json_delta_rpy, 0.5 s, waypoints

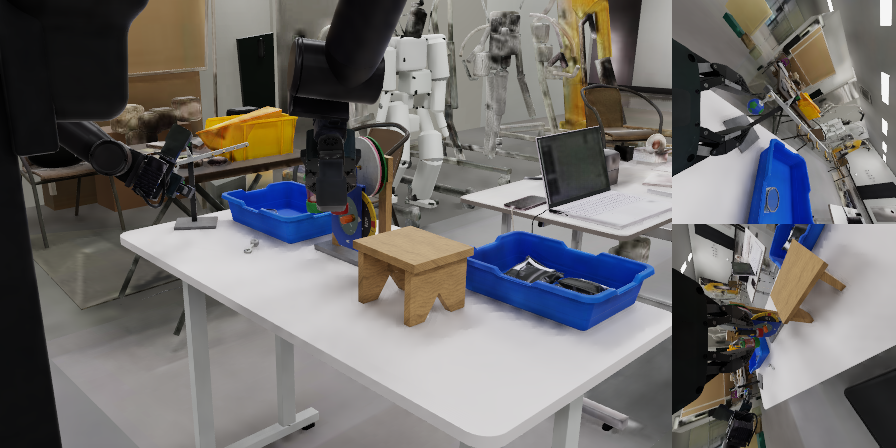R 348 -165 242, 50 58 -64, -75 66 0, 40. L 363 445 135, 61 72 -32, 57 -68 -45, 61. Camera -436 -1059 540, 64 71 -30, 75 -67 -1

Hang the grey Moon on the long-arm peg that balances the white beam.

{"right": {"position": {"x": 0.2, "y": 0.0, "z": 0.1}}, "left": {"position": {"x": 10.2, "y": -45.0, "z": -16.5}, "rotation": {"roll": 12.2, "pitch": 20.9, "yaw": -20.2}, "grip": 0.43}}
